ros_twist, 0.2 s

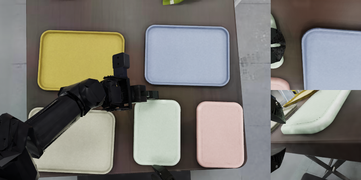R 113 -73 -145, 58 58 -57, -72 4 -69, 52. L 379 -92 -141, 2 -58 -81, 3 -81 58, 3. Camera 300 -8 851, 10 -1 -99, -4 -100 1

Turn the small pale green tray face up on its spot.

right_twist: {linear: {x: 0.003, y: -0.001, z: -0.006}, angular: {x: 0.00, y: 0.00, z: 0.00}}
right_gripper: {position: 0.053}
left_twist: {linear: {x: -0.069, y: 0.002, z: -0.006}, angular: {x: 0.00, y: 0.00, z: 0.00}}
left_gripper: {position: 0.003}
